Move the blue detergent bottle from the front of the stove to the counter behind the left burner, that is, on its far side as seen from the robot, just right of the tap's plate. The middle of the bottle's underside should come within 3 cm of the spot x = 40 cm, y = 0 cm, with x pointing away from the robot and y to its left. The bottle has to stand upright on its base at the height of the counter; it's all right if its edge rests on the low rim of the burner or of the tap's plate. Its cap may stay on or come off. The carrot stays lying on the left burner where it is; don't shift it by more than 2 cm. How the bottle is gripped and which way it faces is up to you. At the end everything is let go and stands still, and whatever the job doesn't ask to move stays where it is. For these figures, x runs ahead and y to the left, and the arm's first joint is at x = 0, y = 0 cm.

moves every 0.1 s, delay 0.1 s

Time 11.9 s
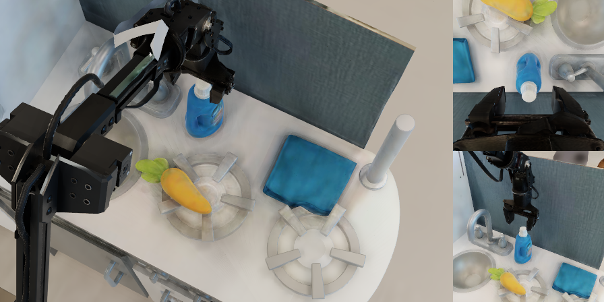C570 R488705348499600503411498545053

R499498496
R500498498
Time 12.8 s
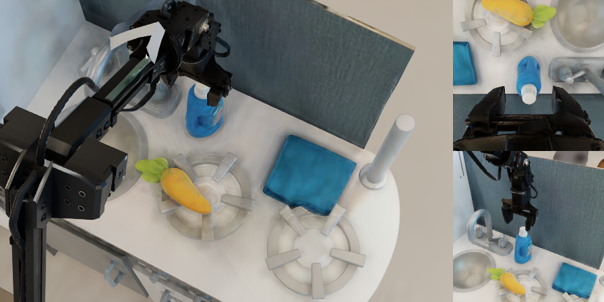C570 R488704347498600502411498545053

hold
hold
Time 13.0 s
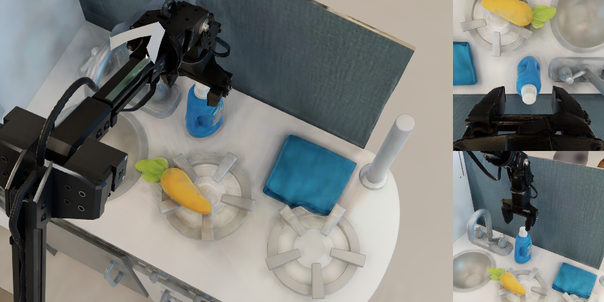C570 R488704347498600502411498545053

hold
hold
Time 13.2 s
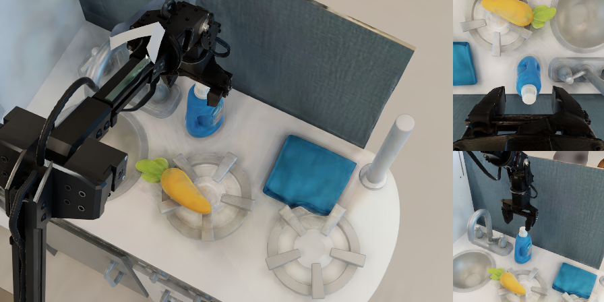C570 R488704347498600502411498545053

hold
hold
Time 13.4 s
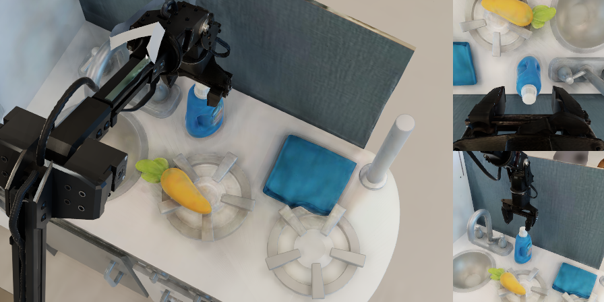C570 R488704347498600502411498545053

hold
hold
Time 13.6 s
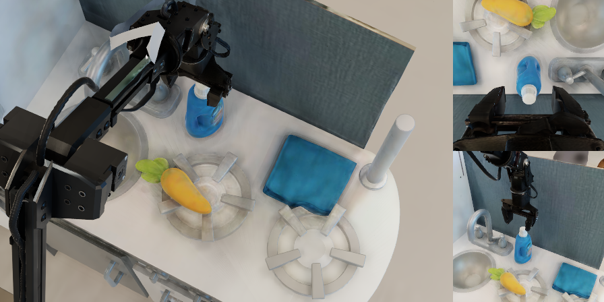C570 R488704347498600502411498545053

hold
hold
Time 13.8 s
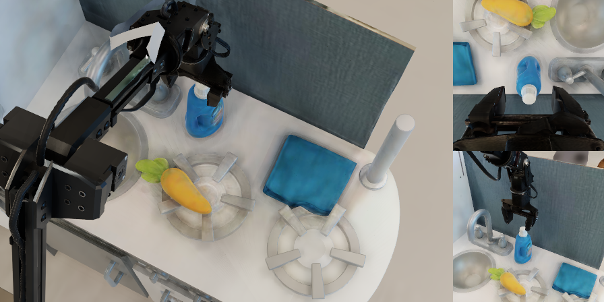C570 R488704347498600502411498545053

done
